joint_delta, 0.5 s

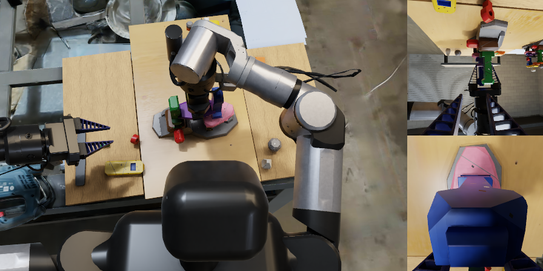R joints -108 -32 68 -71 -99 96 56, 403 5 119, 0 -4 -100, -99 -16 0, 58. L joints -85 119 -98 -114 179 57 16, 306 223 178, 24 -85 -46, 96 27 0, 36. Camera -9 -1 1063, 33 -2 -94, -2 -100 1

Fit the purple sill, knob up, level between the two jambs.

R473518568516476472499490 L500500500500500500500501
